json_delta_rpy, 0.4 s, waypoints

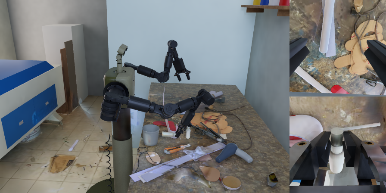R 466 -176 57, -41 10 -91, -4 -100 -9, 18. L 553 409 263, 38 0 -92, 76 -57 31, 78. Base. Camera 342 -1721 887, -6 94 -34, 100 6 0

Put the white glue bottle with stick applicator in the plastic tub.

{"right": {"position": {"x": 1.4, "y": -1.7, "z": 11.8}, "rotation": {"roll": 0.0, "pitch": -0.2, "yaw": 0.0}, "grip": 0.13}, "left": {"position": {"x": 0.1, "y": 0.2, "z": 0.0}, "rotation": {"roll": 0.0, "pitch": -0.1, "yaw": 0.0}}}
